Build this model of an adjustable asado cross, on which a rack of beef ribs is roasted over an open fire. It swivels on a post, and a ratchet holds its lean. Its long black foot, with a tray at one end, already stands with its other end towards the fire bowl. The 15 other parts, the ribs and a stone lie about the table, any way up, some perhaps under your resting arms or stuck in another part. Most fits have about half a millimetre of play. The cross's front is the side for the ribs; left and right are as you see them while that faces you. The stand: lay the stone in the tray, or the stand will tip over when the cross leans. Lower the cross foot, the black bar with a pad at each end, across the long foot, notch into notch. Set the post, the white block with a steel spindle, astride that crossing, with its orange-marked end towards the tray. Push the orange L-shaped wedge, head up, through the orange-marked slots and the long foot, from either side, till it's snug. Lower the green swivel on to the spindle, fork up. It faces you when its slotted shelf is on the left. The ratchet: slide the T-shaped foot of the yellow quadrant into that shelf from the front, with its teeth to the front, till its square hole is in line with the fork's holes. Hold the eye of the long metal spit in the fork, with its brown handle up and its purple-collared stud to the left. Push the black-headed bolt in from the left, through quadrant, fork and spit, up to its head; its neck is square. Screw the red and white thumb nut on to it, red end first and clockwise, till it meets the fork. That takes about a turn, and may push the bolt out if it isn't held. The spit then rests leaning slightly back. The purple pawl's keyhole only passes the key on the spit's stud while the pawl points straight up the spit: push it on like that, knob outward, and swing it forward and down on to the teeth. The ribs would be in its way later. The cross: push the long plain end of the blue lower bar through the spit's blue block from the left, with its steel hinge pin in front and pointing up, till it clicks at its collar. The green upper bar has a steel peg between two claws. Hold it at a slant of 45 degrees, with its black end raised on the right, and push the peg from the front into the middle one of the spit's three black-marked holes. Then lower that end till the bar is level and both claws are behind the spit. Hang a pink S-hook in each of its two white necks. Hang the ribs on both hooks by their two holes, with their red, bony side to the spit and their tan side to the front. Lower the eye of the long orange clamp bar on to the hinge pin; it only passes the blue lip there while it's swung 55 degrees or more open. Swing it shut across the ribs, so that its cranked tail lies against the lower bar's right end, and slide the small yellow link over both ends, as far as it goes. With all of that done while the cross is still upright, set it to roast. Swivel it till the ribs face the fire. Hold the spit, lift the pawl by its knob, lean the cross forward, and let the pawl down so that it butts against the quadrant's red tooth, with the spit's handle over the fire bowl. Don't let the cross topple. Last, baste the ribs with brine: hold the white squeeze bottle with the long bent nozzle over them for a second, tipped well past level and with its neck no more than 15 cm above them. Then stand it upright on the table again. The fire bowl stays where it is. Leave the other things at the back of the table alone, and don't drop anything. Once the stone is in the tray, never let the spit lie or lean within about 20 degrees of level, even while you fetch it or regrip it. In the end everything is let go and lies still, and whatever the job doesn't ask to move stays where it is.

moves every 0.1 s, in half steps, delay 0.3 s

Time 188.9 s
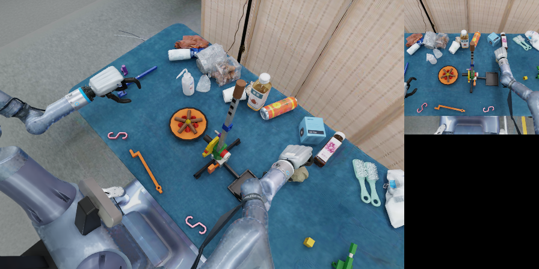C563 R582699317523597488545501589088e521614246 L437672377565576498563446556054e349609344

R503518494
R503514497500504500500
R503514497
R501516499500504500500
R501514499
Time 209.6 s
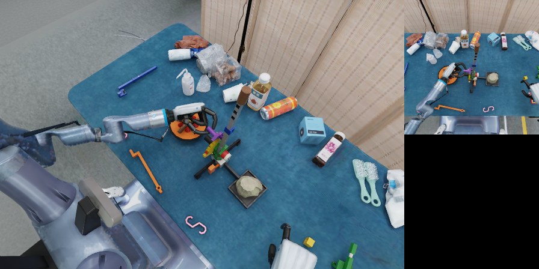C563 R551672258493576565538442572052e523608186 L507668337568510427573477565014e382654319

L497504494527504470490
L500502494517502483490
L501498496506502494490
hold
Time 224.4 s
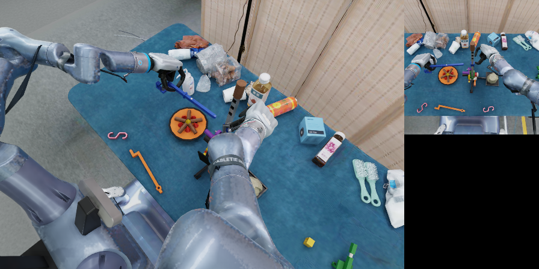C563 R524643333442570542569514571038e508553241 L478660373529587459565513575009e383603360

L517494491
L517496491500504500495
L517496491500506500495
L514496491
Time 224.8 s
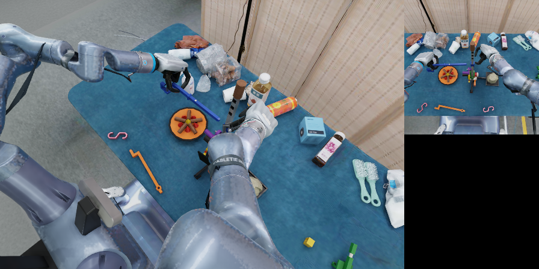C563 R524643333442570542569514571038e508553241 L481659371528586458568513572008e386601361

L508496494
L504498496
hold
hold
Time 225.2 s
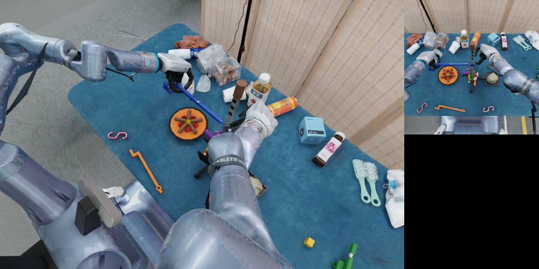C563 R524643333442570542569514571038e508553241 L484658370526587458570513571008e387601361

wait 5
R493508504
R487514507
R487514507
R492512503
R493512504
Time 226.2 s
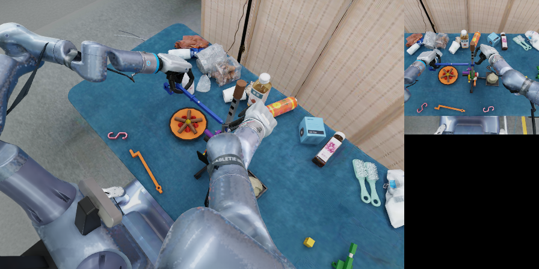C563 R523644333442570542569514571038e508553242 L484658369526587457570513570008e388601361

R490512504
R490512504
R496510504499502501481
R497510503499500501481
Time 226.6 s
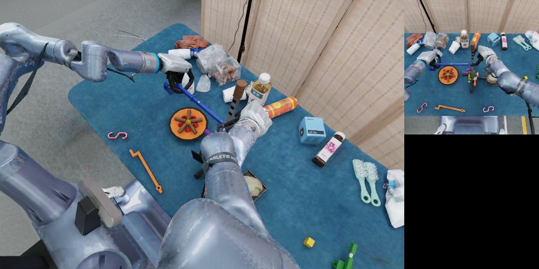C563 R521646335442570542569514571037e508554244 L484658369526587457570513570008e388601361

R500506503499500499477
R500504500500500500486
R500502497500500500489
R500502497500500500489
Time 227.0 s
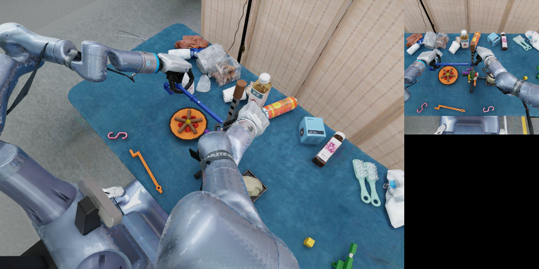C563 R520648336442570542569515571016e508556246 L484658369526587457570513570008e388601361

R500502497500500500489
hold
hold
hold
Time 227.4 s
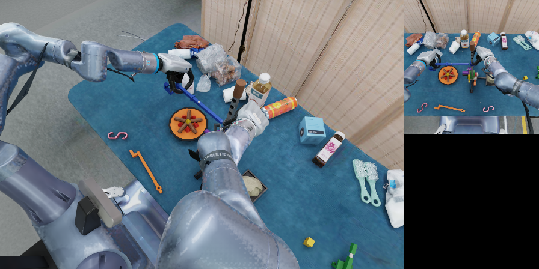C563 R520648336442570542569514571015e508556246 L484658369526587457570513570008e388601361

hold
L507502496494500500495
L511504491489500500495
L511502489493502502495
L510500490
L508502491
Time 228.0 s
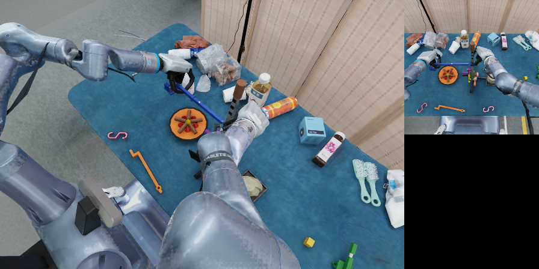C563 R520648336442570542569514571015e508556246 L485658369526585455570515570009e388601361

L507504493
L507502493
L507500493
L507500493
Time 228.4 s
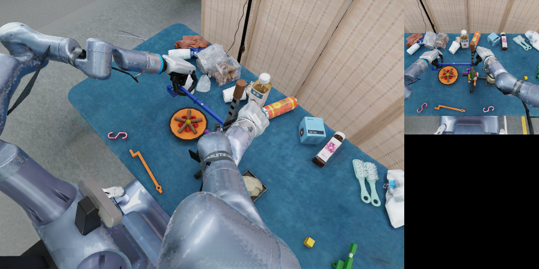C563 R520648336442570542569514571015e508556246 L487658367526584453570517569009e391600361

L507500493
L508500491
L508500491
L508500491
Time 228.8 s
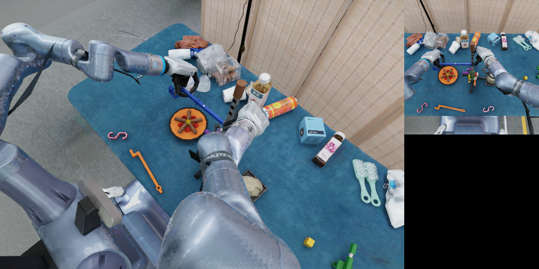C563 R520648336442570542569514571015e508556246 L488658365526585453570517569009e393601361

L507500493
L507500493
L508500491
L506502494
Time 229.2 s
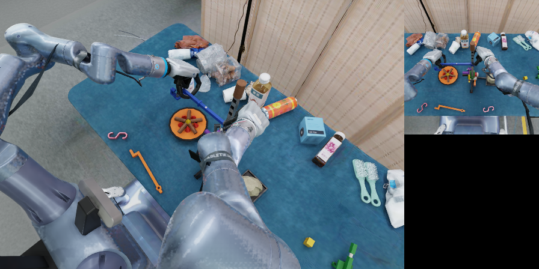C563 R520648336442570542569514571015e508556246 L490658364526585453570517569009e395601361

hold
hold
hold
hold
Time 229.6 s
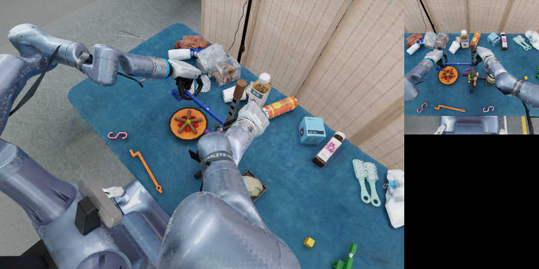C563 R520648336442570542569514571015e508556246 L491658362526585453570517569009e397601360

L510500490
L521500481499500499495
L529500473
L534500468
L536498466
L534498466
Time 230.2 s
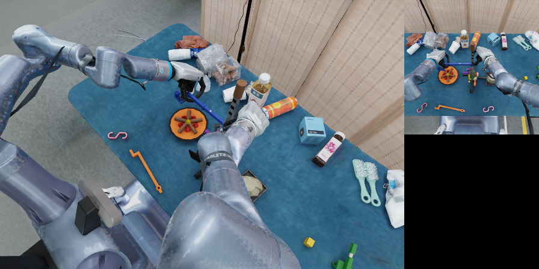C563 R520648336442570542569514571015e508556246 L494658360526584453570517569009e400602360

L532498467
L531500469
L520500480
L515500484
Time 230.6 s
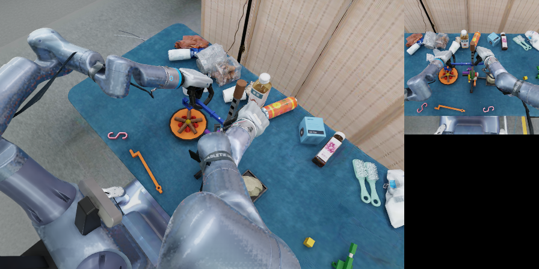C563 R520648336442570542569514571015e508556246 L501658353526584453570517569009e408602358

L515500484
L513500487
L510500490
L511500489
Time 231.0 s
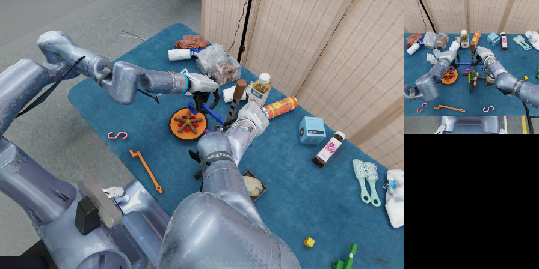C563 R520648336442570542569514571015e508556246 L505658349526584453570517569009e414602356

L511500489
L510500490
L510500490
L510500490
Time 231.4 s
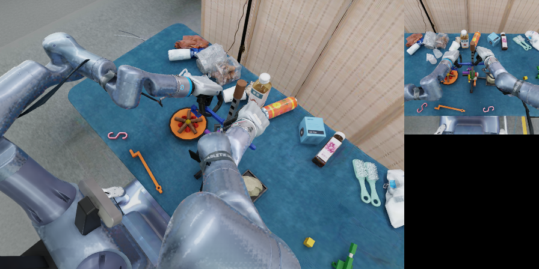C563 R520648336442570542569514571015e508556246 L507658346526584453570517569009e417603355

L506500494
L503500497
hold
hold
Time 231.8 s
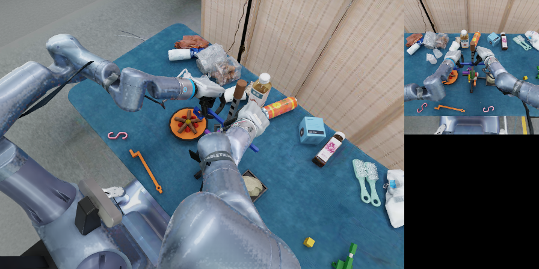C563 R520648336442570542569514571015e508556246 L509658345526584453570517569009e419603354

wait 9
R497502500500500500514 L501500499500500500514
R497502500500500500513 L501500499500500500513
R496502501499500501510 L500500497499500501509
R499496504 L494500506
R503490508 L496500510
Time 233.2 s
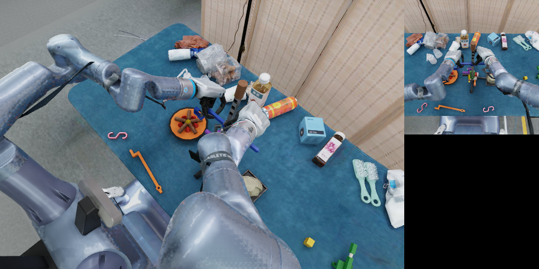C563 R520648335442570542569514571016e508556246 L510658344526584453570517569010e420603354

R501494504 L497500509
R503488500501500499522 L494492506501500501522
R503484494501500499522 L492484506500500500522
R520474477500502500513 L488464521504500496515
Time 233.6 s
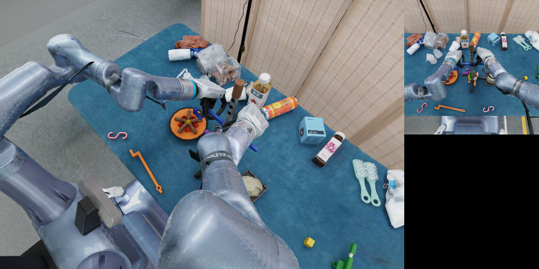C563 R520649335442570541569516571017e508556246 L510658344526584452570518569012e420602354

R538466464500504500505 L482450538508500491507
R547482451500514500500 L486462545513498484512
R540508442501522501500 L495482540515498481511
R537522436500526503500 L496492535515500481507
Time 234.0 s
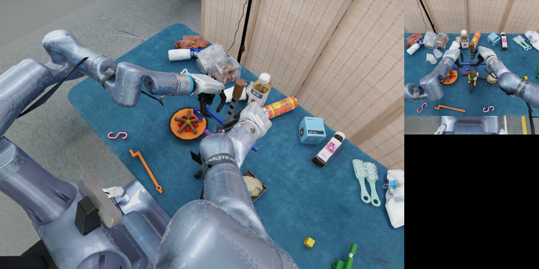C563 R522645333442570542569515570035e508554243 L508653347527585454571515569030e417601355

R528512460499516499500 L497496520508500489500
R528512463499514499493 L496498521511498489510
R533518452500518500493 L497494525514500483510
R543526439500524500500 L495496534517500480508
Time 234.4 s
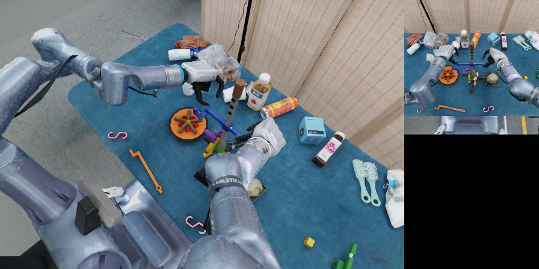C563 R530645322448569550578515560035e510552236 L507648354538584462571499570037e409602358

R529516461500514500500 L496498521511500489505
R528518463500512500500 L497498520510500490510
R536522454501516501500 L499494527514500483510
R545530440500520500500 L495496534517498480507
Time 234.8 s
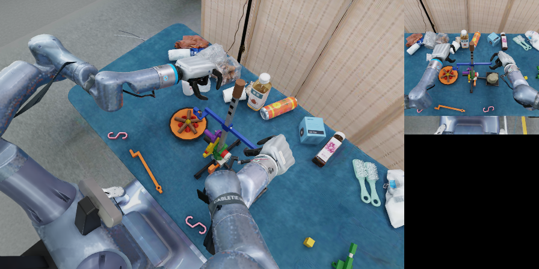C563 R536649313455569556585515550035e512553233 L506647360548583471570485570043e404607358

R528518463500512500500 L496500518508500489505
R526520464499510499500 L497498520510500490508
R535526456500514500500 L498494528514500483508
R545534443499518501500 L493496535517498480506
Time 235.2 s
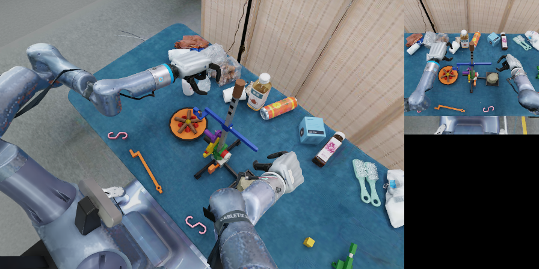C563 R543652305461568562590514541035e516556230 L506645365557579478567471569049e398614358

R526524461499510501500 L495502520510498490505
R528524463499510501500 L495502520510500490500e482518493
R535528456500512500500 L493496527514500483500
R547534443500516500500 L486500537520498483500
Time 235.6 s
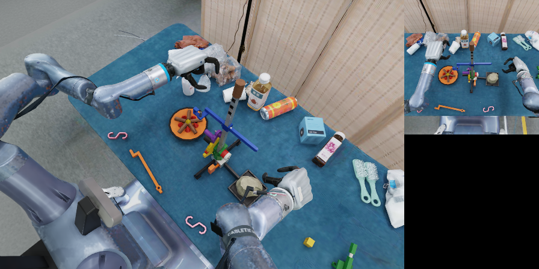C563 R549657297466568565593514533035e519559227 L505644370566574485562458566053e392620356

R529522464497510500500 L493502518513500490500
R529522464497510500500 L486504520513500490500
R536526460500512500500 L479502527515500484500
R547536443500516500500 L471510539518498484500
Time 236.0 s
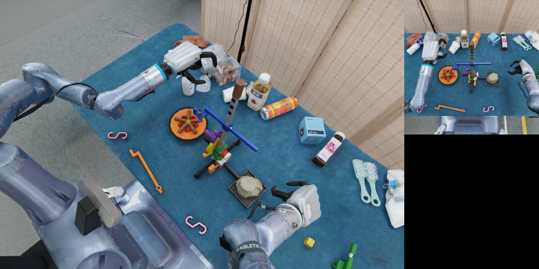C563 R556662289472568568596514526035e522562224 L504643375574567492556445562053e387626353

R528524463500510500500 L483508520511498491500
R528524463499510501500 L468514516511498494500
R536526457500514500500 L451518519511500491500
R547534443500516500500 L434528531515498493500
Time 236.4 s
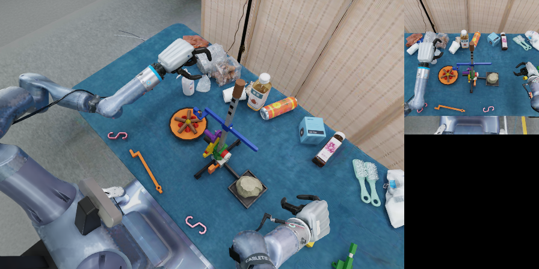C563 R563666281477567570597514518035e524566222 L500643381581559498549434556053e382631349

R528524463499510501500 L459516516511498497500
R526524464499510501500 L458520506507498504500
R533528460499512501500 L445524499
R542534446499514501500 L428534502502498507500
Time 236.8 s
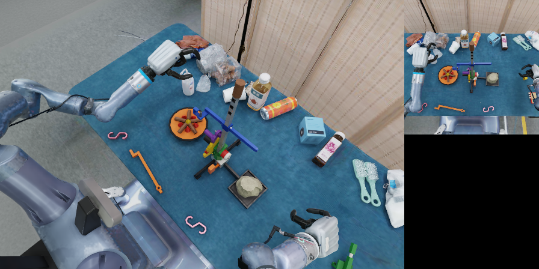C563 R570671273483567573599514510035e526570219 L491646385585553503545427552054e375633346

R526524464500510500500 L452522501502498507500
R525526463499510501500 L453522496499500507500
R535528459500512500500 L445526491497500509500
R545532446500516500500 L432536492496498513500
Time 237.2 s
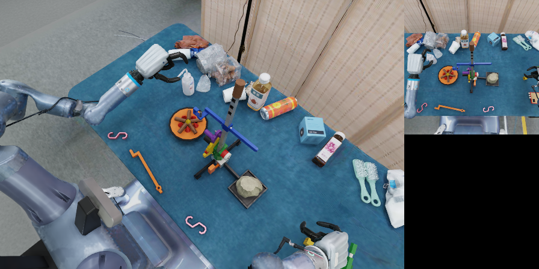C563 R577675266489567574599514502035e528574216 L481650385583556504547427550054e368631344

R526526461499510501500 L453524494497500509500e469476498
R525524463499510501500 L452524495497500509500e472474498
R533528457500512503500 L443526492497500511500
R540534447500514503500 L431534491496498513500
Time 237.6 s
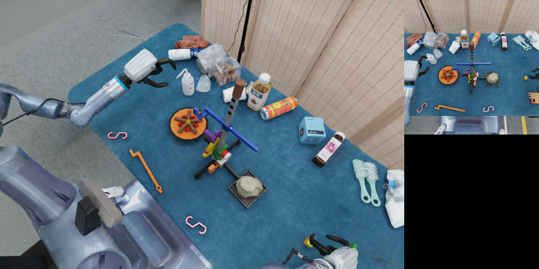C563 R584680258496566575599514494035e529578214 L470655383579561503551431552054e359627342

R525526463499510501500 L453524494497500509500
R524526464499510501500 L453524494497500509500
R535528459501512501500 L445528491499500510500
R542532446501516501500 L431536491496498513500
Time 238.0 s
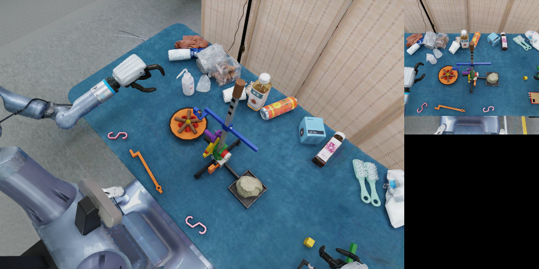C563 R591684250501566575598514486035e530583212 L460661381575566501555436553054e353622341

R525526463499510501500 L453524494497500509500
R524526467499510501500 L453522494497500509500
R531526463501510501500 L449524492499500510500
R529526459501512501500 L446528492499498510500
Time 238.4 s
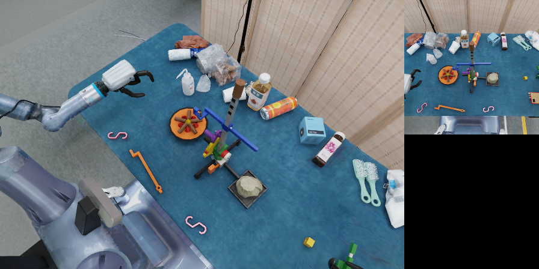C563 R598689242507566575597514478035e531588210 L449666379571570499559441555054e347618338

R521524467499510501500 L458522495499498507500
R514518477499506501500 L467516496497500506500
R513520487500504503500 L483508500
R511520494501504501500 L494502500
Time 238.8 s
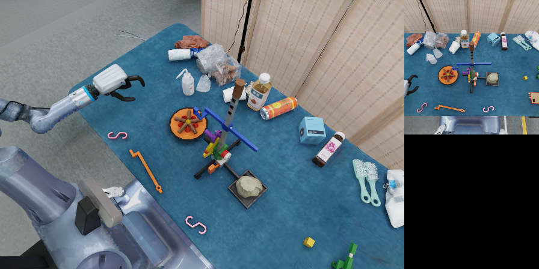C563 R604693236513565575595514472035e531593210 L440670377567574498562445556054e344614336

R507522501
R506520500499504501500
R506516500
R506514503
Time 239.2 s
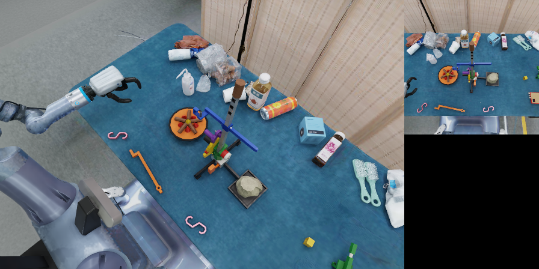C563 R607696234515565574594515469035e531596210 L437671377566575497563447556054e342613335

R507514501500502500500
R506512500
R500508500
R499504501
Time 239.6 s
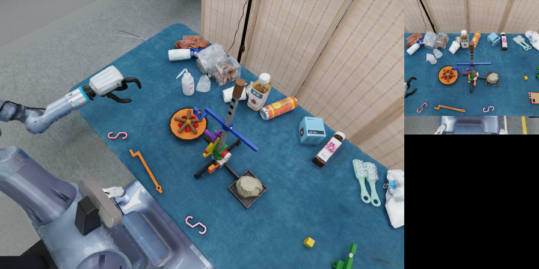C563 R608699234516566574593514467035e531600212 L437672377566575498563447556054e342613335

hold
hold
hold
hold
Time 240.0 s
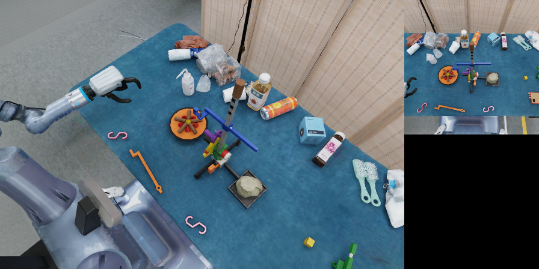C563 R609700234516566574593515466035e531601213 L437672377566575498563447556054e342613335

R500508508
R502514516
R500514514
R500512511
R502510510
R500510514
R500510511
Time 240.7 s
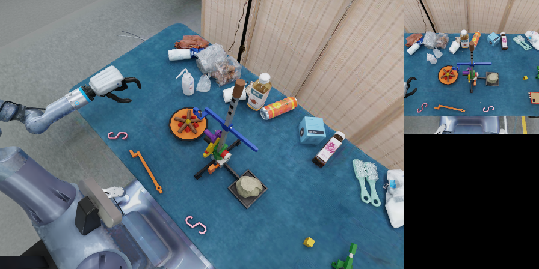C563 R609702236516566574593515466035e531603215 L437672377566575498563447556054e342612335

R502510507501500501480
R503512506501500501480
R501508501500500500481
R499504499500500500490
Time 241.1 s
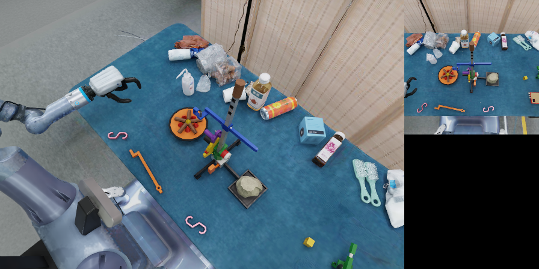C563 R609704238516566574593515466028e531606216 L437672377566575498563447556054e342612335

R497504497499500501493
R497504497499502501493
R497504497500502500493
R497504500
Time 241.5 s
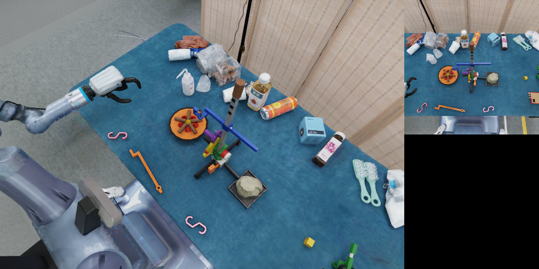C563 R610705239516565574593515467012e530607217 L437672377566575498563447556054e342612335

R496502499
R496502499
hold
hold
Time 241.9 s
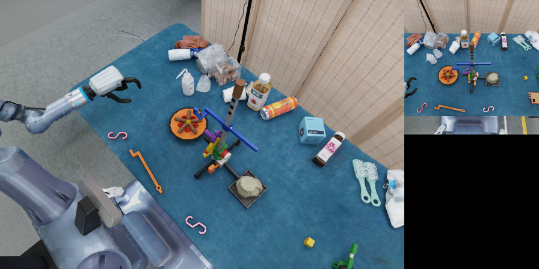C563 R610705239517565574593514466011e530607217 L437672377566575498563447556054e342612335

hold
R496470501 L532468495497506506500
R493440504500498500493 L566436489492514511500
R475418526497490483493 L586412486492518511500
R455414543494482469493 L582418488492518514500
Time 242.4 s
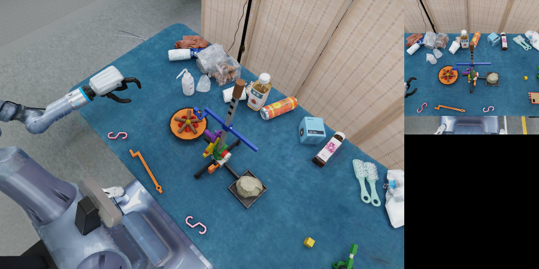C563 R609705239516566574593515466011e531606217 L438671377565576497564448556054e343611336

R440438553493480473493 L572430486489514511491
R457446544494484475493 L559442488492510509491
R461450540495486476493 L554450488492510509500
R475466529497490483493 L538464492497506506500
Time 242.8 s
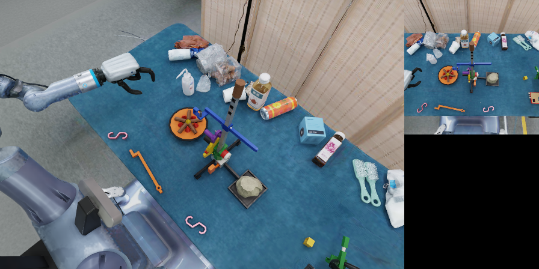C563 R599694244516566573596506473011e532596216 L453656374557581486574457551054e347595344

R472468529497490483493 L538464490497504506500
R462462533495488479493 L546460484492504509500
R451458544497484477493 L558448484492506509500
R472466531500488483493 L539464488496504504500
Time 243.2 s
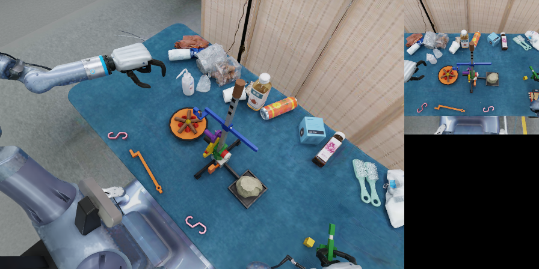C563 R591687251518567572598494482011e531595219 L462647372551584479579464549052e355583349

R471468530497490483493 L539466485496502504500
R462462533495488479493 L548464480492502509500
R450460543497484477493e496526518 L561452475492502509500
R469468529498490484493e497518509 L539468485494500506500
